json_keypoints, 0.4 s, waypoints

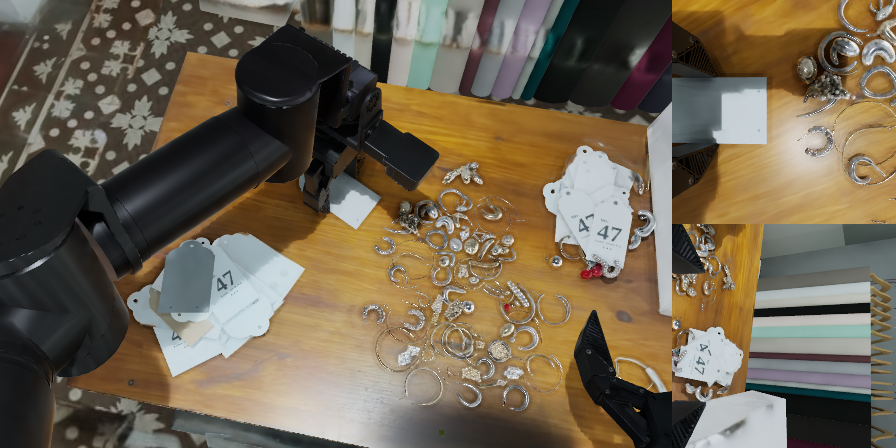R 378 -228 155, 95 13 -27, 14 -99 0, 103. L 549 114 7, 0 0 -100, -86 50 0, 59. Camera 150 65 786, 41 5 -91, 12 -99 0
{"right": {"points": [263.5, -244.6, 187.9, 369.1, -167.6, 155.0, 386.4, -289.4, 155.3]}, "left": {"points": [549.6, 113.8, 127.4, 515.3, 133.9, 7.5, 583.6, 94.2, 7.3]}}

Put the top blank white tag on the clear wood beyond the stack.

{"left": {"points": [550.0, 113.6, 127.1, 506.9, 138.9, 7.3, 592.7, 89.1, 7.0]}}
